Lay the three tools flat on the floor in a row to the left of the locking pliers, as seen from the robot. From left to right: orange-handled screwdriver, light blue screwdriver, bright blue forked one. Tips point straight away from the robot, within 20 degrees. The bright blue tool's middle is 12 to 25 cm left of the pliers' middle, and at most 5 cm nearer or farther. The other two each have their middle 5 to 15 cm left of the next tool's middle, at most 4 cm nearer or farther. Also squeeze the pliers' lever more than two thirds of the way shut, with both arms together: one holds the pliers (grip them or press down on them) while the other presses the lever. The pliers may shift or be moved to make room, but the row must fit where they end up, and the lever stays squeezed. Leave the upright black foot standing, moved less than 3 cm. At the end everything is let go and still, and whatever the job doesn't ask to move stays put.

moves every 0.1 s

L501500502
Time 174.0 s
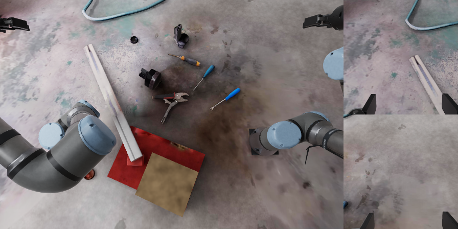C574 R633660382498588548600502501088 L355660380501588548600498503088

L503498507499501499500
L506497515498503498500
L511495525497505497500
L518494537495507496500
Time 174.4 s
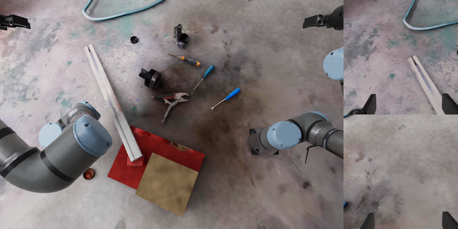C574 R633660382498588548600502501088 L356660383503589546600496501088

L526495549493509496500
L537497562492511495500
L550502574490513495500
L567508585489515496500
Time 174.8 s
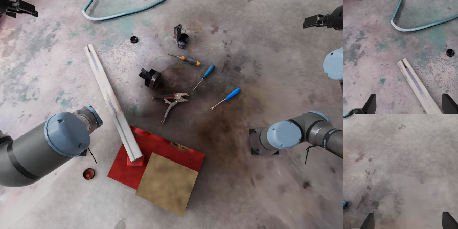C574 R633660382498588548600502501088 L364659397510591540599492493088

L586517593488516496500
L572516573490513498500
L590525576490513499500
L610535576489514500500
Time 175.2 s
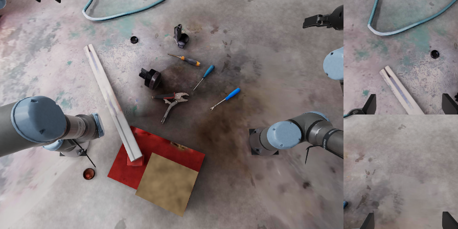C574 R633660382498588548600502501088 L383663416517594530598488482088

L592530560491511500500
L618542561490513501500
L590533543493509501500
L619546543492512503500
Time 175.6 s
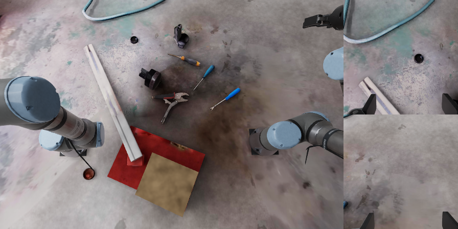C574 R633660382498588548600502501088 L408672431519596520595487474088

L593537531494509502500
L627552529493511504500
L600542520494509503500
L634559514493511505500
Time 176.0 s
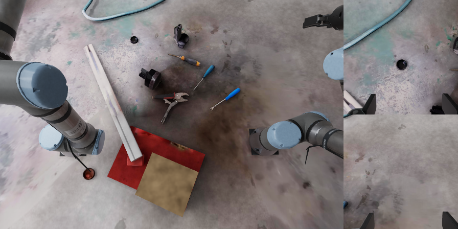C574 R633660382498588548600502501088 L434682438518597513593487466088

L604547508495508504500
L637564498494511505500
L606551495496508504500
L637568482495510505500
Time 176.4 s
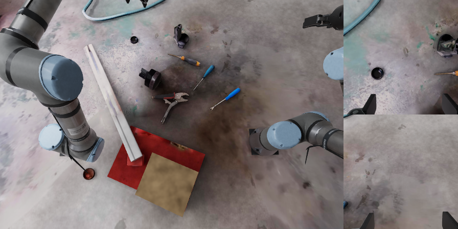C574 R633660382498588548600502501088 L463695438515599507591489459088

L606554483497508504500
L633571467496510506500
L601555471497508505500
L624571454497510506500
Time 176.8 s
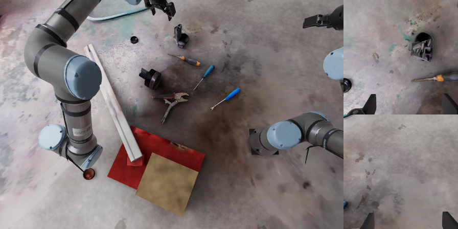C574 R633660382498588548600502501088 L491710432511599503588491453088

L594555462498507505500
L613570444498509506500
L585554455499507504500
L599566439499508505500
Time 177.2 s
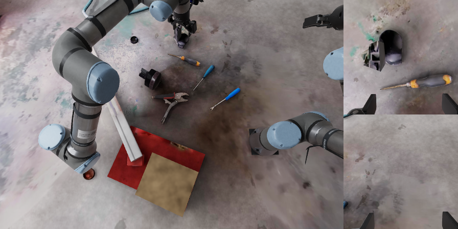C574 R633660382498588548600502501088 L513723423508600501585494448088

L574551452500506504500
L584561439500507505500
L586565430500507505500
L568553442500506504500
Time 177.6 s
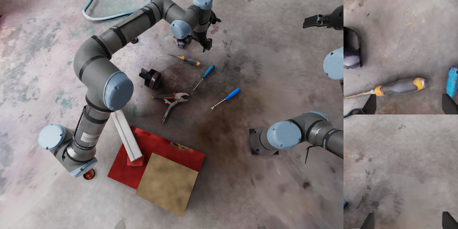C574 R633660382498588548600502501088 L533737409504600500582497443088

L565553439500506504500
L555547445500505503500
L543538455500504503500
L530527468500503502500
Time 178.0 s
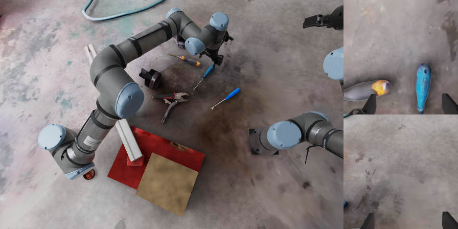C574 R633660382498588548600502501088 L549750394501600500579499439088

L518517480
L510510490
L505505495
L502503498
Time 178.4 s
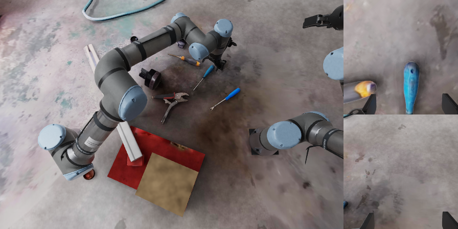C574 R633660382498588548600502501088 L552753390500600500578500438087

L501502499
hold
hold
hold
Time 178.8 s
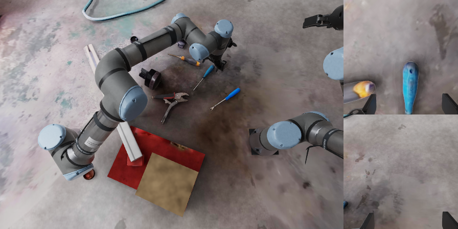C574 R633660382498588548600502501088 L553753390500600500578500438087

hold
hold
L501502499500500500464
L501505498500501500464
L502508497500501500464
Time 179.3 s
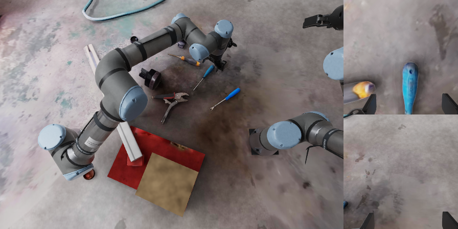C574 R633660382498588548600502501088 L553754390500600500578500438080

L502510496
L501514496500502500479
L501517497500501500495
L500520498
